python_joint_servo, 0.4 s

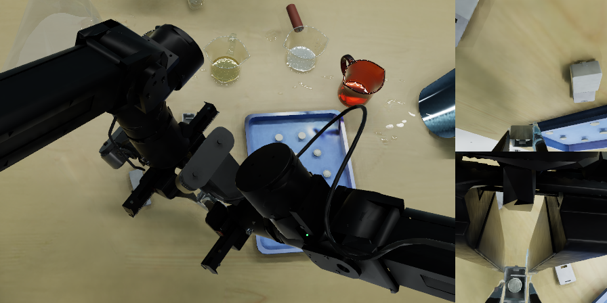R joints 56 83 41 -4 1 -1, 217 4 61, 39 56 -73, 82 -57 0, 16. L joints -36 109 79 -59 29 -91, 229 24 48, -29 -38 -88, 82 -58 -2, 17. Camera 2 12 711, 40 -4 -92, 0 -100 4
right.servo_j([0.970, 1.451, 0.712, -0.069, 0.024, -0.018])
right.gripper.move(0.016)
left.servo_j([-0.631, 1.907, 1.383, -1.038, 0.504, -1.596])
left.gripper.move(0.017)

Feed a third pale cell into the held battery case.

right.servo_j([0.780, 1.335, 0.627, -0.110, -0.112, -0.151])
right.gripper.move(0.020)
left.gripper.move(0.003)
